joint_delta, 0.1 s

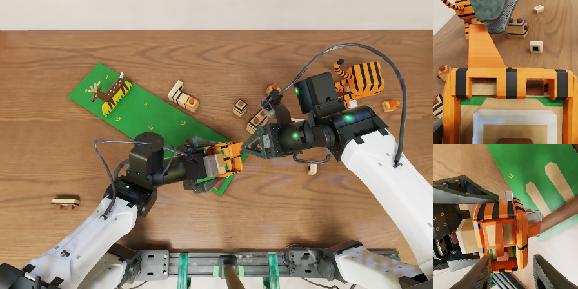R joints 20 83 65 -51 -42 12, 256 -48 207, 4 71 -70, 27 -68 -68, 33. L joints -23 71 23 19 47 38, 239 25 159, 28 -90 -35, -95 -20 -25, 78. Camera 65 33 784, 33 -1 -95, -1 -100 0

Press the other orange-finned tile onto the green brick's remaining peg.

R415478566381492387501 L501500499502501498460
